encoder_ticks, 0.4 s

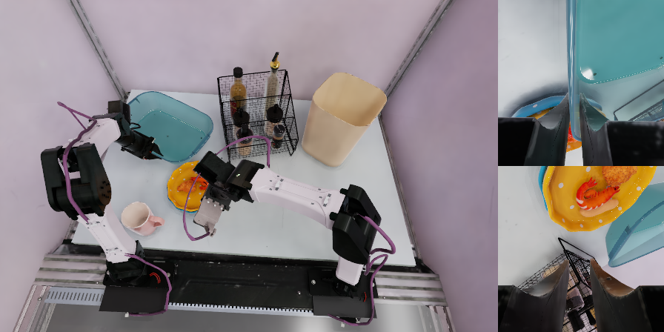R joints 62 107 89 -45 4 -102, 252 86 144, 27 38 -88, 23 86 45, 19. L joints 12 109 78 -45 12 -54, 389 321 70, 30 -16 -94, 84 -42 35, 7. Camera -114 -8 864, 51 0 -86, 4 -100 2
2757,3263,3060,1536,2091,891,19,2183,3286,2936,1539,2185,1433,7

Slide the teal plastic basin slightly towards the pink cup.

2757,3263,3060,1536,2091,891,20,2188,3272,2926,1528,2182,1442,0
